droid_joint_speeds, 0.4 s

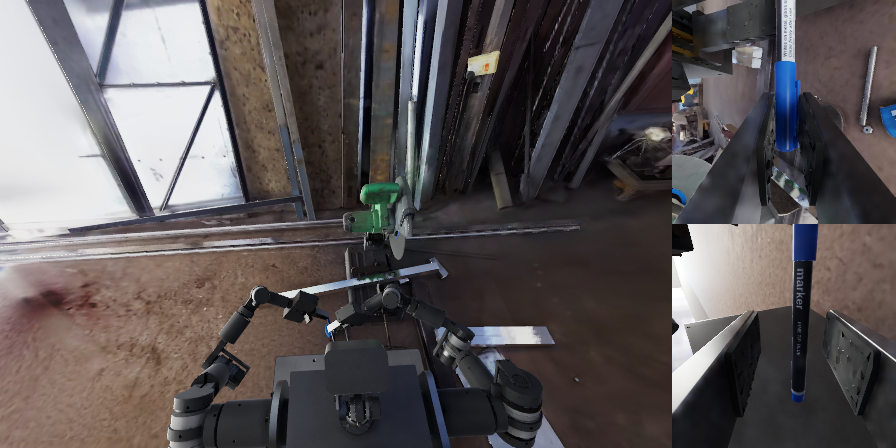R joints 143 -91 25 70 89 -61 -145, 322 50 275, -22 78 -58, 15 -56 -81, 34. L joints -113 -80 127 -88 -74 74 142, 382 86 265, -13 -84 -53, -15 55 -82, 11. Camera -47 22 1396, 64 0 -77, -4 -100 -3

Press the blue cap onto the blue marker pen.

[0.16, 0.40, 0.19, 0.35, 0.07, -0.25, 0.25, 0.46, 0.00, 0.00, 0.00, 0.00, 0.00, 0.00, 0.00, 1.00]
